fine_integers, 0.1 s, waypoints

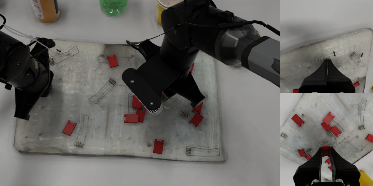R 323 -83 63, 0 5 -100, 76 65 3, 15. L 341 142 27, 25 -12 -96, 94 -22 27, 0. Camera -3 4 710, 44 -6 -89, 0 -100 7
32263,-8269,6331,-13104,-28270,-662,1541,34140,14210,2722,22688,17824,1867,0

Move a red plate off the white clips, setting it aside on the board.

32071,-8264,6276,-13189,-28191,-541,0,33341,14812,1322,22981,18058,1474,0
